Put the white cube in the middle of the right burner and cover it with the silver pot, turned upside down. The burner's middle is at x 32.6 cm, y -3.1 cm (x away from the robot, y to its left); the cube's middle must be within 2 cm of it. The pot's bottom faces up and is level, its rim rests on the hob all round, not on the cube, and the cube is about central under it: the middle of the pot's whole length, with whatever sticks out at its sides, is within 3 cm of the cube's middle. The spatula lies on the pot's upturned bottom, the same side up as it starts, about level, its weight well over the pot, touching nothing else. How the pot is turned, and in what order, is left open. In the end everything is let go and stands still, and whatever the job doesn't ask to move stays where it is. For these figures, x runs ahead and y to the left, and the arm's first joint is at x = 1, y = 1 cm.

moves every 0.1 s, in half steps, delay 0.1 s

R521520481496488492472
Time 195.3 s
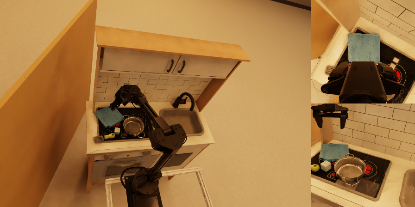C548 R512682385481596520426499433056

R543544462490476483472
R565564444485468477484
R578572436484462474500
R570562444485468479500
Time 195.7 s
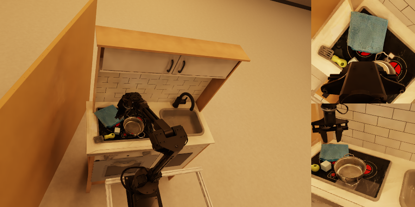C548 R521692377490599511443503418029

R556552454485476484500
R539536469491484489500
R525522479493490493500
R514510491495496496500
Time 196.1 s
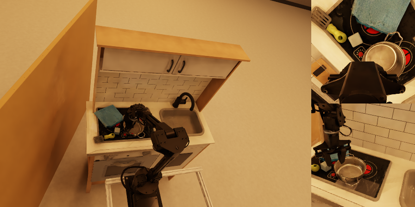C548 R530701369499600503458502409029

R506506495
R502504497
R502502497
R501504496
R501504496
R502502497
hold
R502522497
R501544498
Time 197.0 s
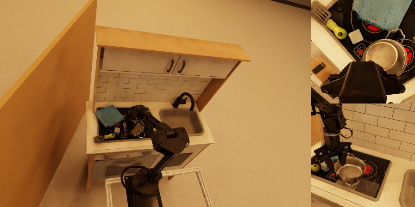C548 R532702369500600502458502409029

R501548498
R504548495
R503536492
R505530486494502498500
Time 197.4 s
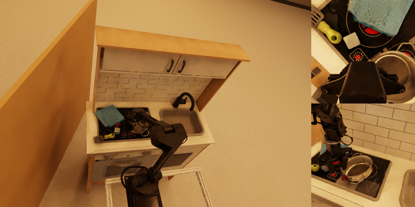C548 R531708370499600507459505409028

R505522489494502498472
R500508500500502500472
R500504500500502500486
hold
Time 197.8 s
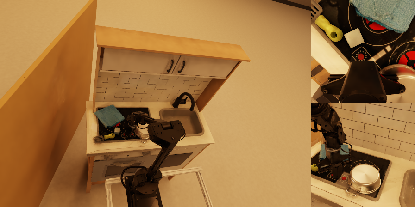C548 R532711368500600503459503409000

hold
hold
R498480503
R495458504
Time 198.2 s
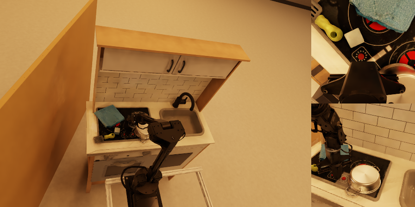C548 R532712368500600503458503409000

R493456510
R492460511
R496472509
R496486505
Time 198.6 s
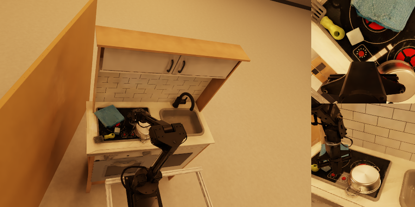C548 R532707368501600501458501409000

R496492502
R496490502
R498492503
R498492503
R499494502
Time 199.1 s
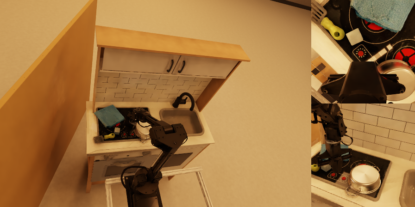C548 R532706369500600502458502409000

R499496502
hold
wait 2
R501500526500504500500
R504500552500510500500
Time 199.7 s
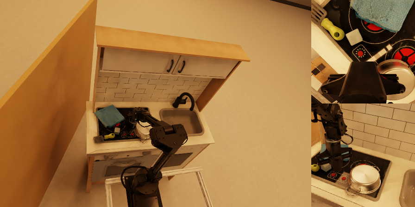C548 R532705370500600503458502410000

R504502580500514500500
R512516585496516499500
R518534567497512500500
R525548540496508499500
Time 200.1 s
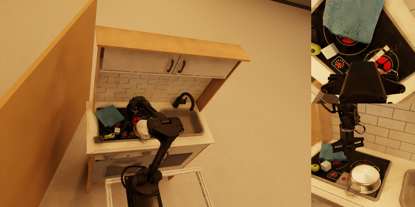C548 R532704385500600505451504413000

R529542514
R528528498
R530516489
R532512483
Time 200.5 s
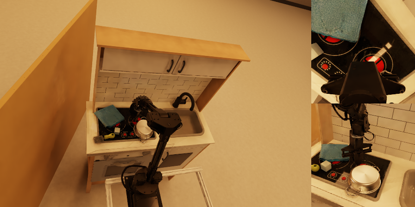C548 R537709388500600502448502415000

R527510483
R524508488
R515504493
R507502497
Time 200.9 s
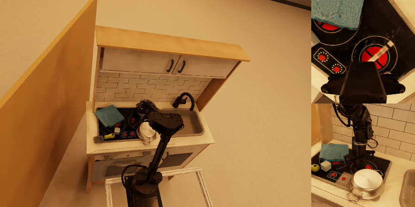C548 R542711384501600500448500415000

hold
R503504500
R503504500
hold
hold
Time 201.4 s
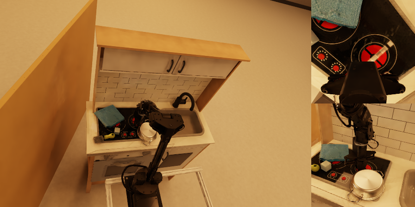C548 R542711384501600500448501415000

hold
hold
hold
R497472500500500500540
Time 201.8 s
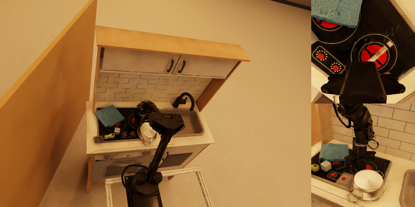C548 R542711384501600501448501415000

R499442502500500500540
R482432494502518501530
R467432488503538500510
R447456474501556498500
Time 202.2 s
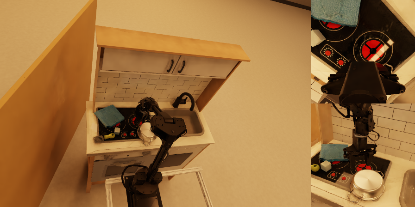C548 R542703383501600501439501421040

R427478467503568500500
R420492460500572500500
R424498455497572500500
R432502461498560499500
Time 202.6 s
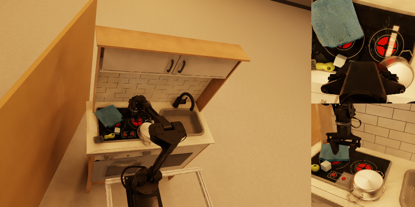C548 R528698378500600503406502466040

R445504467498548499500
R460504476498530499500
R475504484498516499500
R487502491498506499500
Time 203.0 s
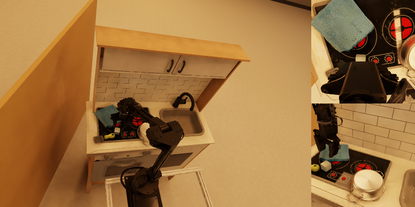C548 R519698372501600502400501498040

R496502495
R498502496
R499502494
R499502494
R498502496
hold
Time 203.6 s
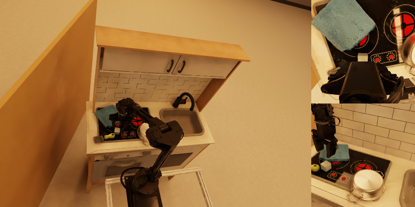C548 R518698371501600502400501499040

hold
hold
R501522498
R500540500
R501550498
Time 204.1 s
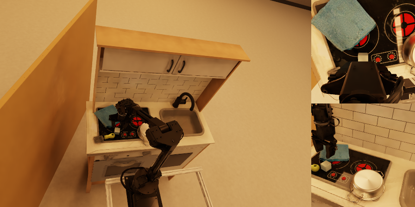C548 R518700371501600502400501499040

R501556496497498500500
R504550495
R502542497
R502530497
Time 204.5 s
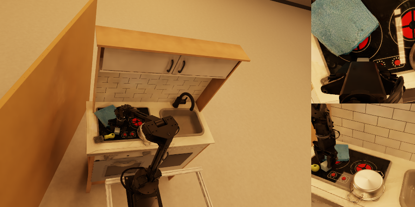C548 R518709371500600503400501499040

R501522496
R500514497498500499460
R500506500500500500460
R500504500500498500475
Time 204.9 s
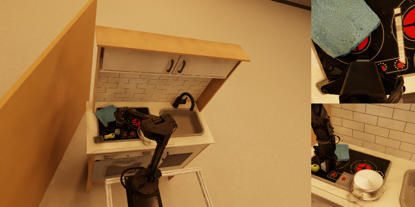C548 R518712371501600502400501499025

R500504500500500500477
R500504500500500500477
R497504500500500500477
R498474503
R499446504
R497442508
R495446514
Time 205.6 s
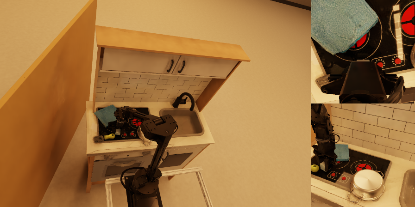C548 R518709370502600499400502499024

R497468508
R499484504
R500490503
R499490504
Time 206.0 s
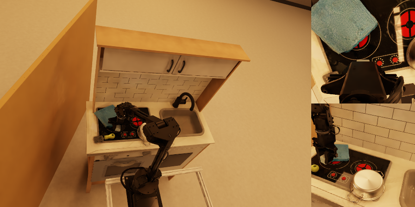C548 R518705371502600501400502499024

R500492503
R500494500
R500496500
hold
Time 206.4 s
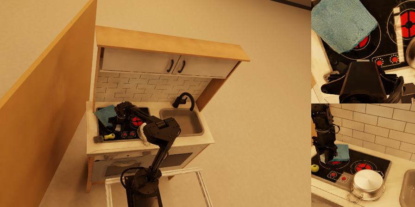C548 R518704371501600501400501499024

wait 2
R528502523500490500490
R556504545500482500490
R587506568500482500490
R603508579500480500490
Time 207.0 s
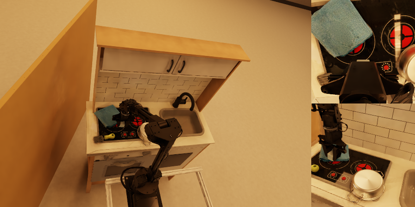C548 R523702377500600504401501486024

R597520570497484500490
R580532553496488499490
R547546527496496499490
R523558506
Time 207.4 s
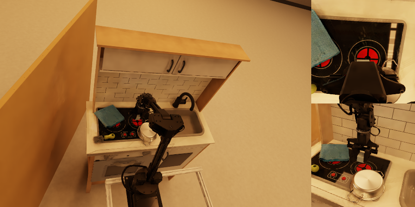C548 R540705390501600504404502473024

R508548496
R504536495
R504522495497500500515
R504514495497500500515
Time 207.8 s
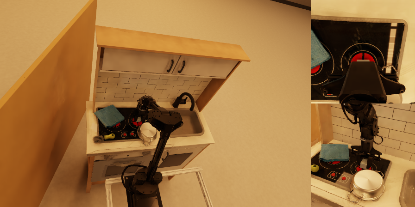C548 R542711391501600503404502473024

R502510497500500500513
R502510497
R502512497
R502510497
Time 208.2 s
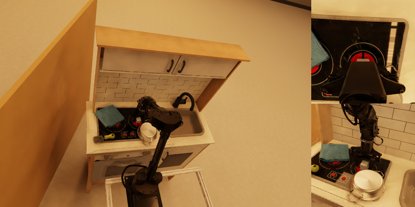C548 R542711391501600503404502473038

R501508496
hold
hold
hold
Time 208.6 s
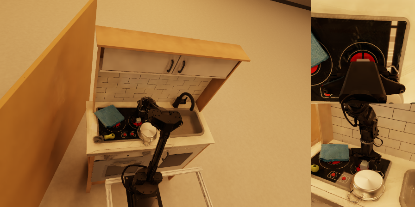C548 R542712391501600502404502473038

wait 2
R500470503
R501438506
R505424494500504500514
R508420486504508501514
R524446446504522501508
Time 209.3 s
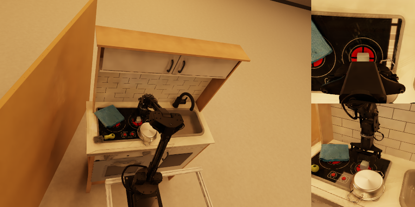C548 R542705389501600500404501474048

R537474411503534500500
R542490394500536500500
R541492399504536501500
R533506423504526501500
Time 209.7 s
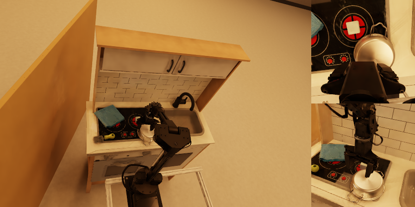C548 R549701371502600498400502494052

R524520443504516501500
R513520468503510500500
R506514482
R502504497
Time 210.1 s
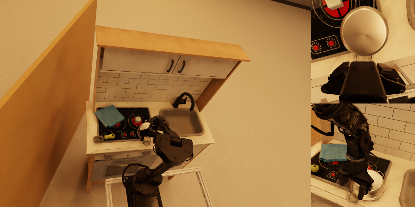C548 R554705361502600499400502504052

R501500498
hold
hold
R500516500
R501536498
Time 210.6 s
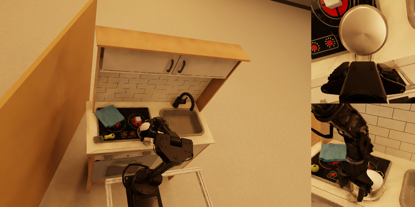C548 R554705361502600501400502504052

R501542496
R500542493
R500530493
R500520493
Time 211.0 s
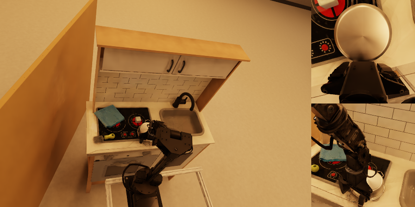C548 R554712361502600503400502505052

R501508496497500500460
R501504496497500500460
R500502497497500500462
R500502497498500499465
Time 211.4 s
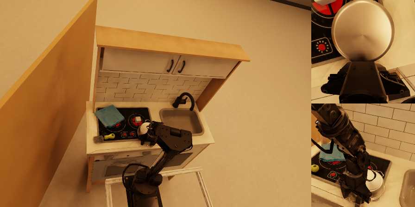C548 R554714361502600503400502505036

R498500499500502500465
R498500499499500502465
R498480499
R500458503
R501450506
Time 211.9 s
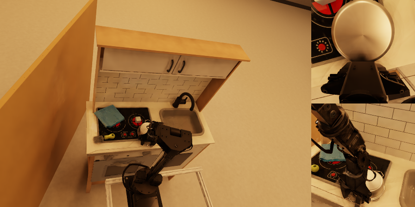C548 R554713360502600501400502504036

R500444507
R499456509
R499466514506502499490
R499478512
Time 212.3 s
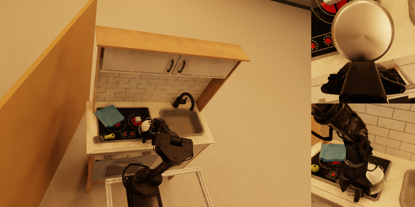C548 R554706360501600498400502504036

R499486509
R498490506
R498490506
R499490504
R501490506
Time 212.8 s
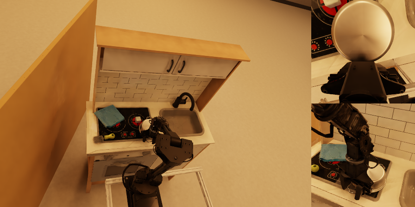C548 R554704360502600499400502505036

R499494504
R499496502
hold
hold
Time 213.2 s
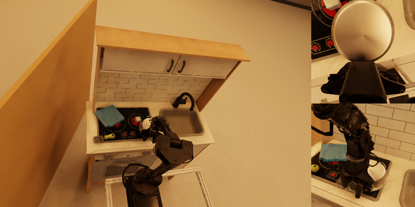C548 R554704361502600500400502506036

hold
hold
R479502522
R458504544
R441508558
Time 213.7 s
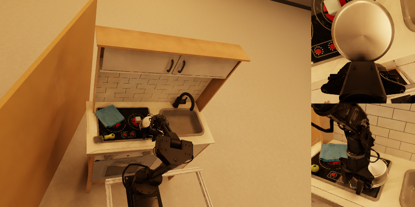C548 R552702364502600503400501508036

R432514560497494500490
R450530543497494500490
R468548521496496499490
R486554502
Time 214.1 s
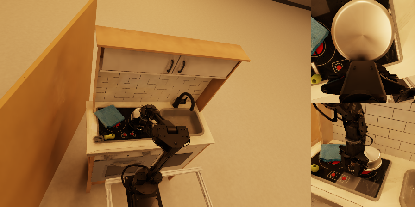C548 R542705374501600502400501506036

R493552500
R497540498
R497532493
R499520494500498500515
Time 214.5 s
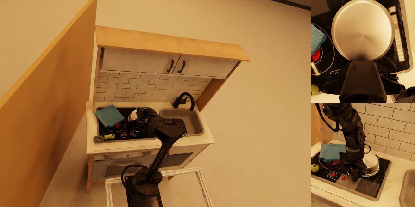C548 R541712376501600502400501506036

R499512494498498499515
R500508497500500500512
R499508494
R499508494
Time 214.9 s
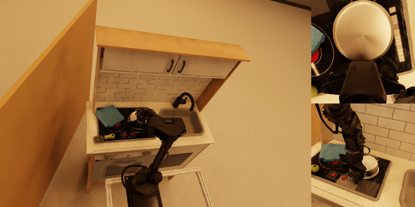C548 R541713375501600502400501506049

R498508496
R500506497
R500504497
R501504496
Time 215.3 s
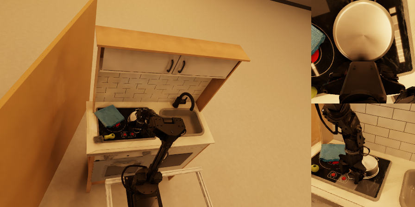C548 R540713375501600503400501506049

R502504497
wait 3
R500470503
R498436506
R491414506503506500491
R485406507504512501491
R456434493504538501495
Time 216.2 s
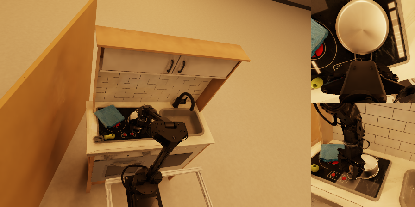C548 R540705373502600498400502510044

R430462481507564500500
R415480471503564500500
R413484467500564500500
R416490466502566501500
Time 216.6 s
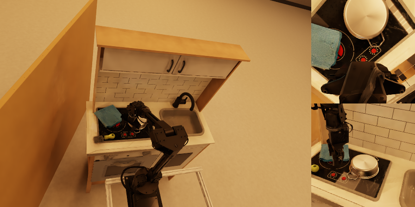C548 R527699370501600501417501556041

R414496465502566501500
R427500472502552501500
R438502477500540500500
R458502487500526500500
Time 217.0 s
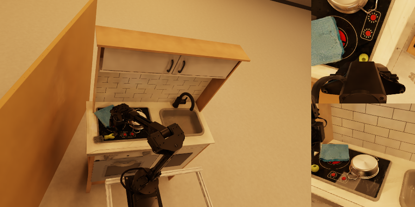C548 R512699363501600500452501588041

R473502493500512500500
R486496499502506501500
R490492503
R495492504
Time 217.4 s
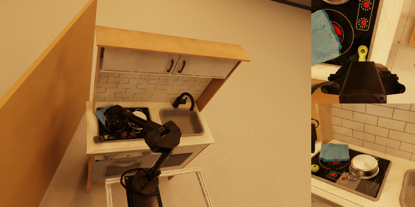C548 R508701361502600498460502592041

R494492505
R494492505
R498494503
R498496503
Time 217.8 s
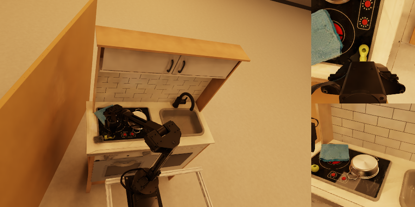C548 R508700362501600499460501592041

R499496502
hold
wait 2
R502528497500502500500
R502554494500506500500
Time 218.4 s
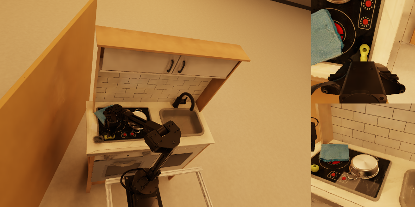C548 R507700362500600501461500592041

R503562492
R508566486496500495500
R508548489
R508534489
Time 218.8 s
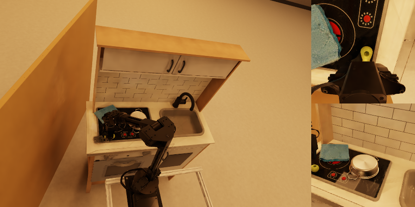C548 R506710362499600502463498593041

R506518492498500499460
R505510494498500499460
R502506497498500499475
R502506497498500499484
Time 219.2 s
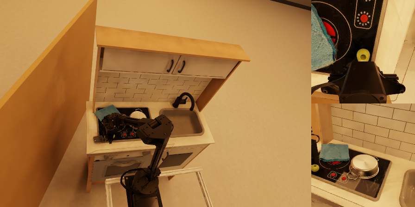C548 R507712361500600501463499593017

R502504497498500499484
R502504497498500499484
R501478498
R499450502
R498434506
R494426508
R495440511
